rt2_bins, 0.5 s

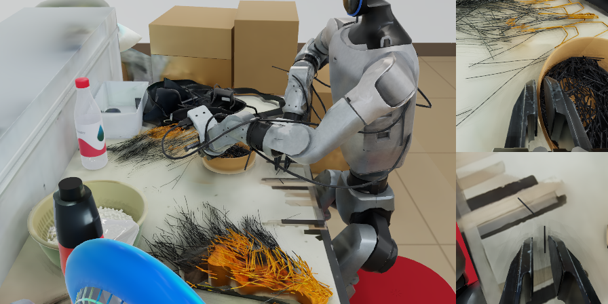R 147 -66 13, 29 51 -81, 86 -50 -1, 14. L 334 -114 40, 24 -75 -62, -90 -41 15, 6. Camera 367 914 612, -8 -87 -49, -100 9 0

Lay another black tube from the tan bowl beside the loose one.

0 129 127 142 127 128 134 212 128 128 128 128 128 128 242
